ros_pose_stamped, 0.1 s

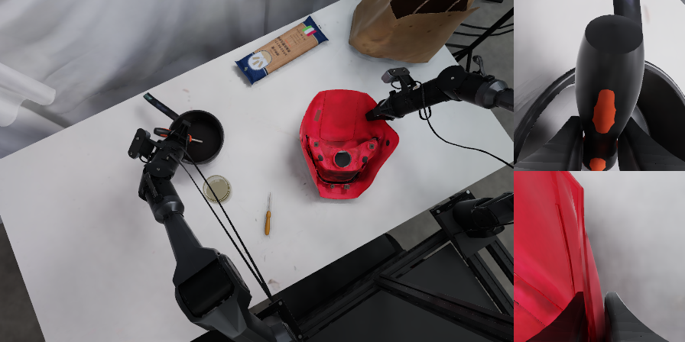R 356 -222 71, 25 46 -85, -8 -87 -49, 8. L 550 275 97, 57 -33 -75, 31 -76 57, 19. Camera 233 214 896, 17 -9 -98, -49 -87 0
right_pose: {position: {x: 0.3561, y: -0.2218, z: 0.0713}, orientation: {x: -0.959, y: 0.070, z: -0.112, w: 0.249}}
right_gripper: {position: 0.0075}
left_pose: {position: {x: 0.5496, y: 0.2750, z: 0.0966}, orientation: {x: 0.904, y: 0.241, z: 0.249, w: 0.250}}
left_gripper: {position: 0.0188}

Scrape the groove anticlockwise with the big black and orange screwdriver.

right_pose: {position: {x: 0.3560, y: -0.2220, z: 0.0713}, orientation: {x: -0.959, y: 0.071, z: -0.111, w: 0.250}}
right_gripper: {position: 0.0000}
left_pose: {position: {x: 0.5492, y: 0.2742, z: 0.0966}, orientation: {x: 0.904, y: 0.242, z: 0.247, w: 0.252}}
left_gripper: {position: 0.0329}
